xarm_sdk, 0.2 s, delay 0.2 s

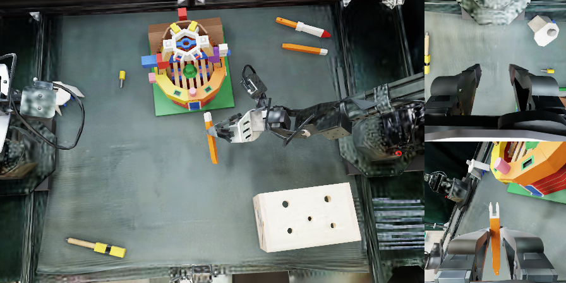R 21 -42 113, 14 86 -48, 42 -49 -76, 12. L 4 326 273, 1 0 -100, 100 1 1, 36. Camera -191 -26 901, 23 -2 -97, -5 -100 0
right.set_servo_cartesian([20.9, -41.9, 113.1, -122.4, -25.3, 6.2])
right.set_gripper_position(159)
left.set_servo_cartesian([4.3, 326.5, 273.3, 179.6, -0.1, 90.7])
left.set_gripper_position(488)

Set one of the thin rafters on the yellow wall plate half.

right.set_servo_cartesian([55.3, 0.9, 147.8, -109.9, -41.7, -3.0])
right.set_gripper_position(0)
left.set_servo_cartesian([4.2, 326.4, 273.3, 179.7, 0.0, 90.7])
left.set_gripper_position(505)
